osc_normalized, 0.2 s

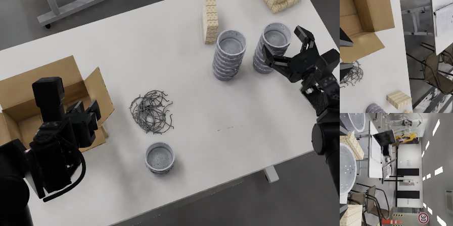R 616 -376 166, 97 25 1, 25 -97 0, 94. L 516 127 262, 66 -33 -67, -28 -94 19, 25. Camera 152 48 1105, 34 -10 -94, -28 -96 0

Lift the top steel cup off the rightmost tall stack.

[0.049, 0.010, 0.001, 0.000, 0.000, 0.000, -0.24, 0.019, -0.050, -0.010, 0.003, 0.022, -0.012, 0.54]
